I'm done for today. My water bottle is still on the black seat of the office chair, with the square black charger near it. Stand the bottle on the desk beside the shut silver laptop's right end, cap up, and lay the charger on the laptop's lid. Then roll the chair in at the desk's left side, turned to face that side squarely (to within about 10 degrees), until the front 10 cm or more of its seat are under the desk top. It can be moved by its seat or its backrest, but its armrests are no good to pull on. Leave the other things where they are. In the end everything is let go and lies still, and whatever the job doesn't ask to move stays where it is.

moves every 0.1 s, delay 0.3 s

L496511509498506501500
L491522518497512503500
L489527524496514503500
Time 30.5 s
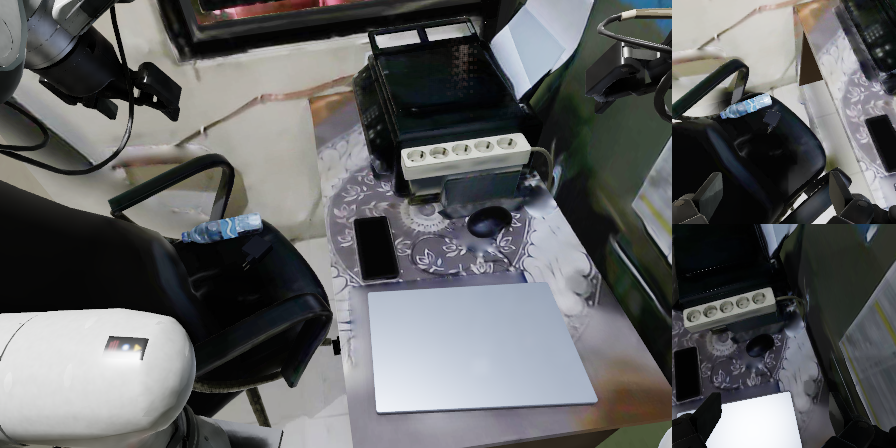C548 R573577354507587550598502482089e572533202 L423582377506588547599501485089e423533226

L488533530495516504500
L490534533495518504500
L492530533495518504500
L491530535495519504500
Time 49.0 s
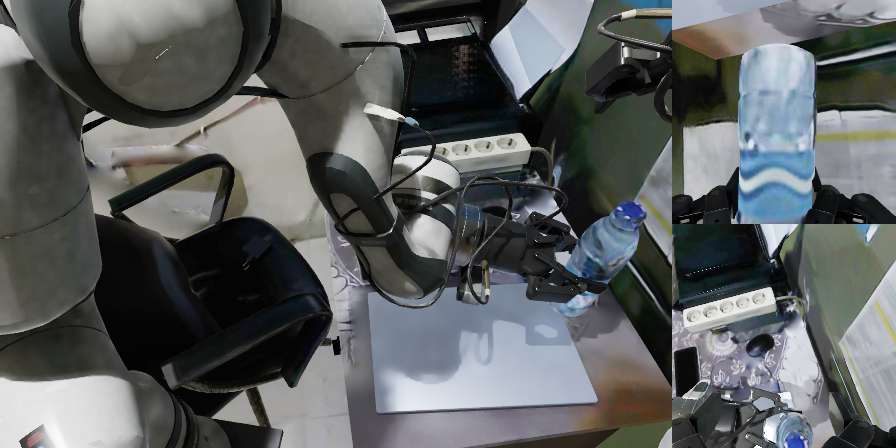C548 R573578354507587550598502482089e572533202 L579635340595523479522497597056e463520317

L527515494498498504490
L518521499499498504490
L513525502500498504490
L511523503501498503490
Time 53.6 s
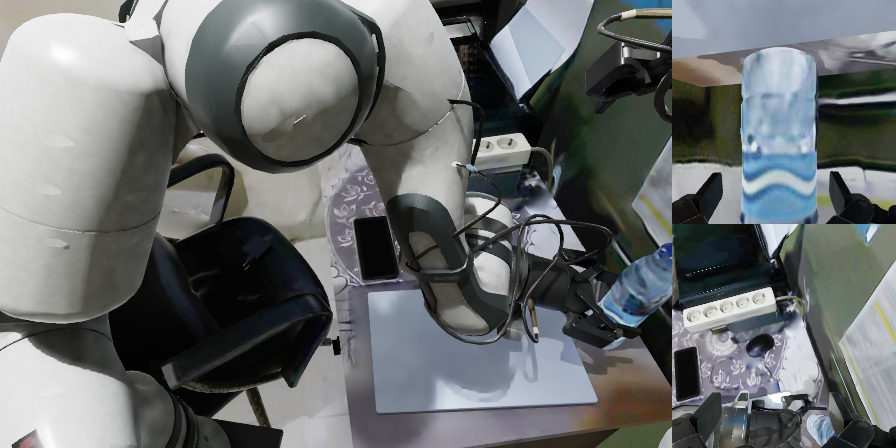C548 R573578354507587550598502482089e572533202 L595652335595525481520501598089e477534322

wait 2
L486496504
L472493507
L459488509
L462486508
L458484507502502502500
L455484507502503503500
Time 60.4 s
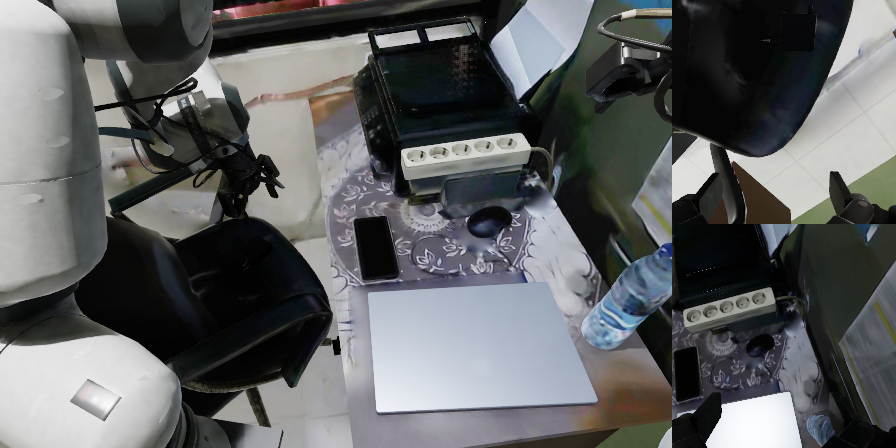C548 R573577354507587550598502482089e572533202 L438676417517598490555499583089e441527341

L469522543502503505500
L474519537502503504500
L475524535502503504500
L476528534501503503500
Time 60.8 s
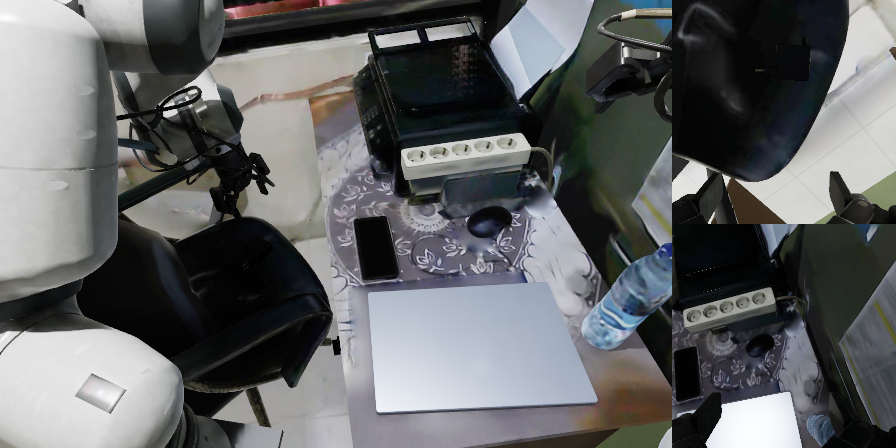C548 R573577354507587550598502482089e572533202 L429681426514599492556499583089e440534349

L475533536501503503500
L481528531501503503500
L485534528501503502500
L489539526501503501500e486538522
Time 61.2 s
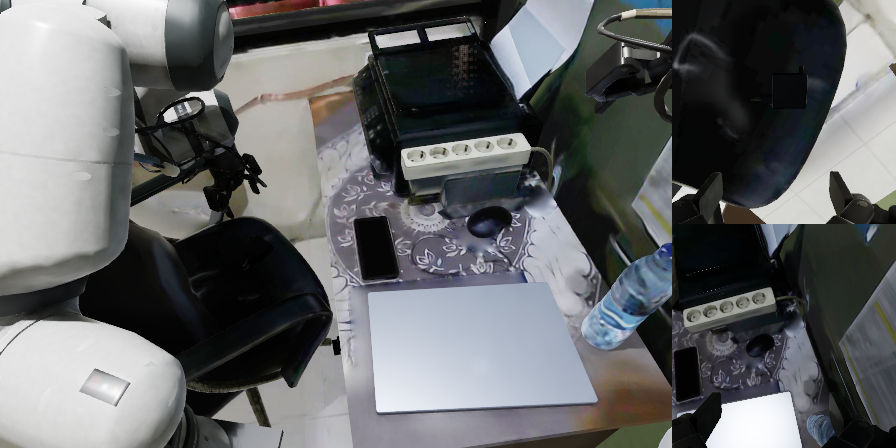C548 R573577354507587550598502482089e572533202 L421688433510599493557500582089e439541355

L490544526502502501500
L491537523502502501500
L492540521503502502500
L495543520503502502500
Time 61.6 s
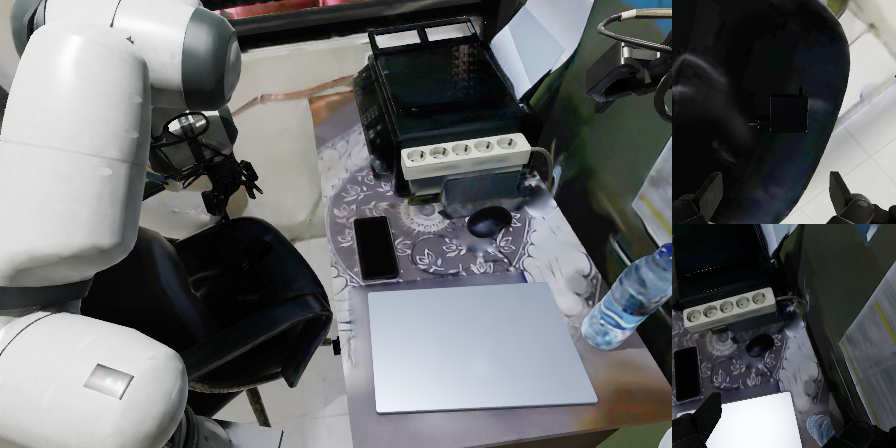C548 R573577354507587550598502482089e572533202 L416697438509599493558501581089e438551360

L498546518503502501500
L498541517503501501500
L499538516504501501500
L499533516504501501500
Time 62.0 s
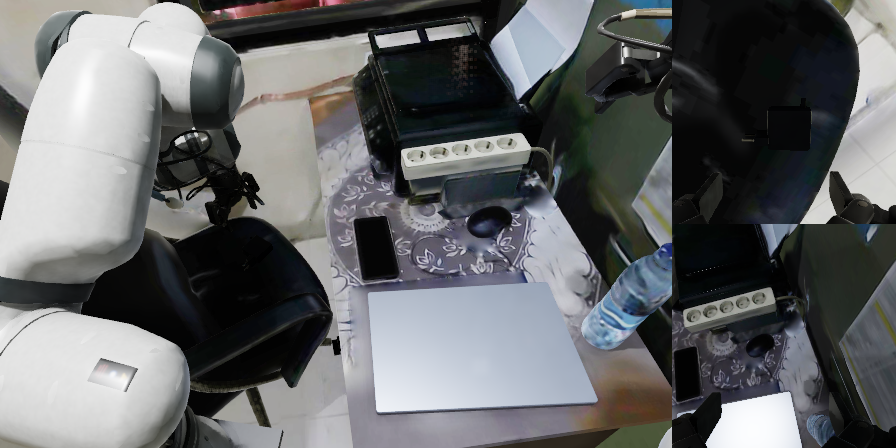C548 R573577354507587550598502482089e572533202 L415708439508599492558502581089e436560365

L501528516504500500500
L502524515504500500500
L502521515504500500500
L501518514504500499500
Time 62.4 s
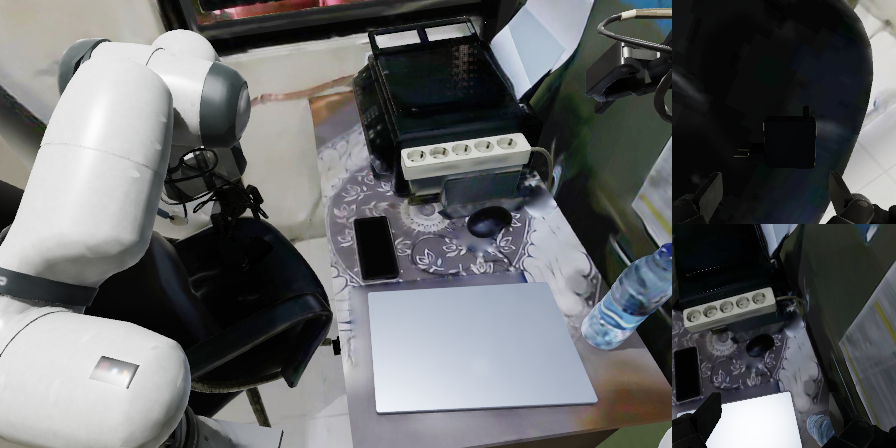C548 R573577354507587550598502482089e572533202 L414719439507599491559503580089e435568367

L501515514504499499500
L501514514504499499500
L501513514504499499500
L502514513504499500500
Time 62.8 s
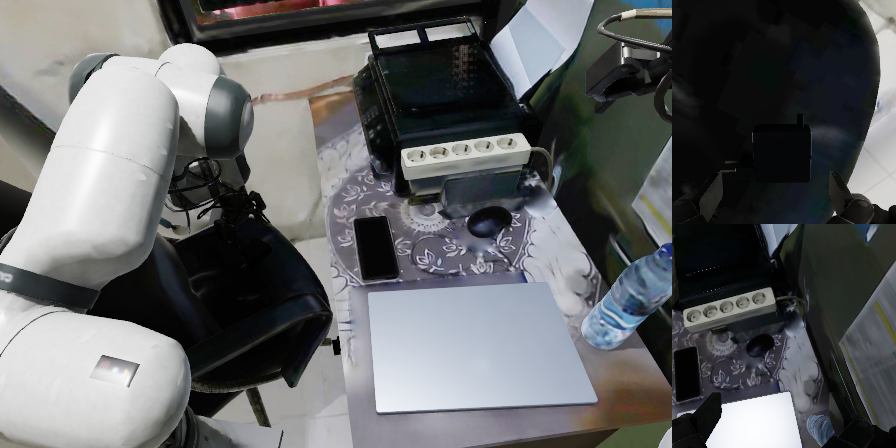C548 R573577354507587550598502482089e572533202 L415724440506599491560503580089e435573368

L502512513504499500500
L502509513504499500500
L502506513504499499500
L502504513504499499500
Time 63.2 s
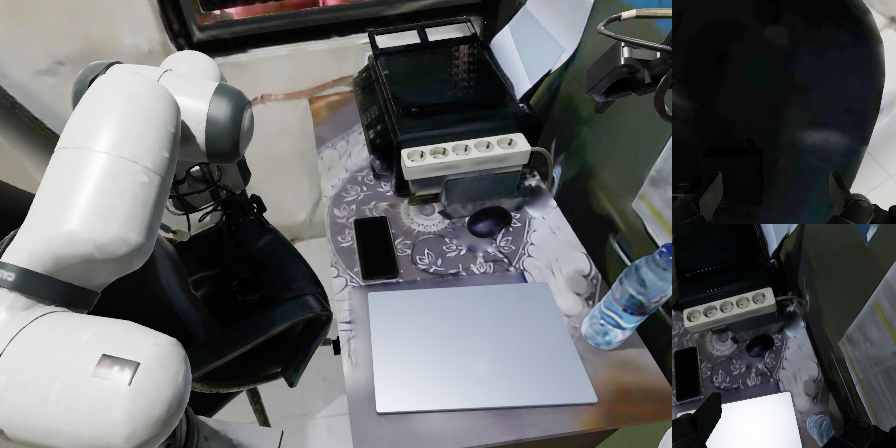C548 R573577354507587550598502482089e572533202 L414727440506599491560503580089e434576369

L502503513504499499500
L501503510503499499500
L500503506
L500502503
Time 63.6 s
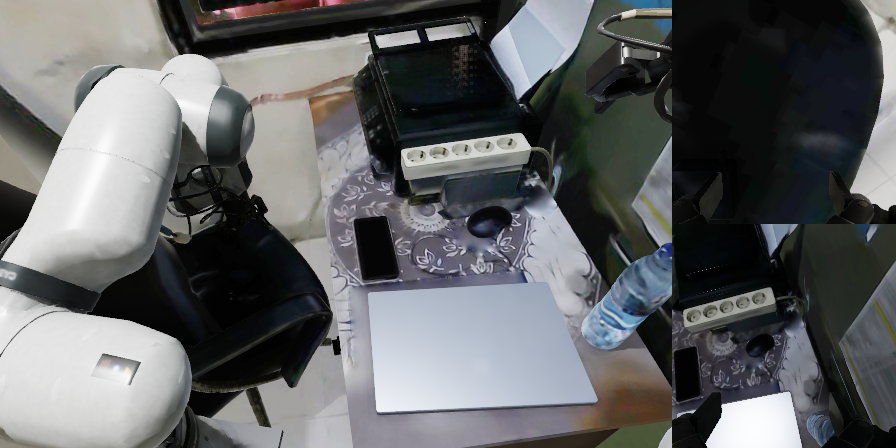C548 R573577354507587550598502482089e572533202 L415728441507599492560502580089e434577369

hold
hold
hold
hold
